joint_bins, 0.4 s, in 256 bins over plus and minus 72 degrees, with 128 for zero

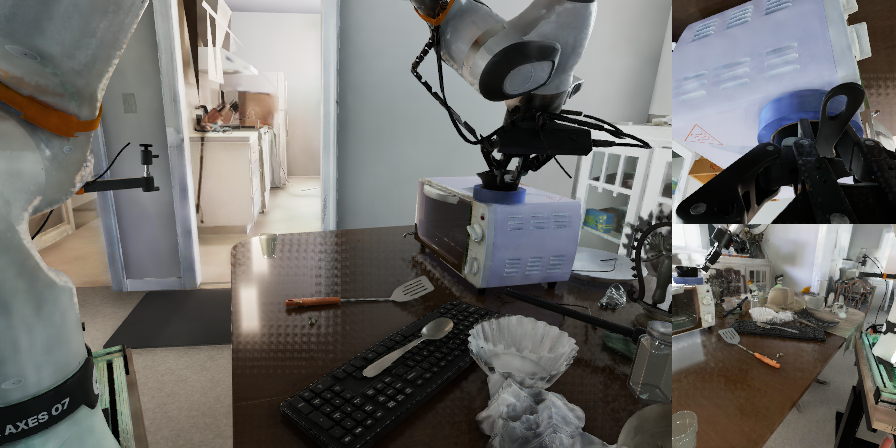R joints -24 33 30 -89 17 140 -63, 787 73 261, 37 44 -82, -76 65 1, 24. Camera 93 -439 394, 49 83 -28, 86 -50 1

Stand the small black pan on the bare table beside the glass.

127 125 129 130 127 124 130 0
